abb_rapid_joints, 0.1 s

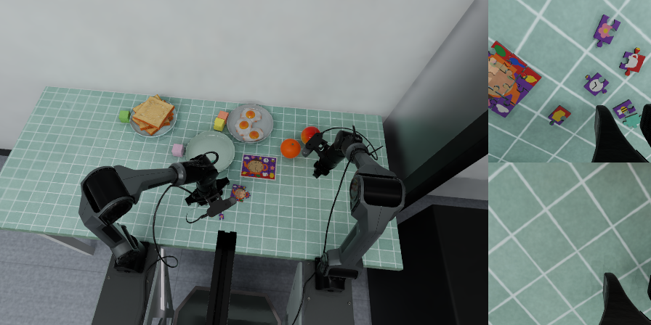R joints -1 105 -62 9 46 -60, 343 -279 38, 9 12 -99, 81 -59 0, 29. L joints -49 96 -53 1 51 95, 186 90 50, 2 0 -100, -58 81 -1, 28. Camera -153 -37 979, 46 3 -89, 9 -100 2
T_ROB_R: MoveAbsJ [-0.7,105.5,-61.7,8.5,46.3,-60.2], vmax, fine, tool0;
T_ROB_R: g_MoveTo 29.2;
T_ROB_L: MoveAbsJ [-49.1,96.0,-53.2,1.4,51.1,94.5], vmax, fine, tool0;
T_ROB_L: g_MoveTo 27.8;

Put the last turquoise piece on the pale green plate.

T_ROB_R: g_MoveTo 30.0;
T_ROB_L: MoveAbsJ [-39.0,96.0,-50.6,-0.1,49.2,85.3], vmax, fine, tool0;
T_ROB_L: g_MoveTo 28.5;
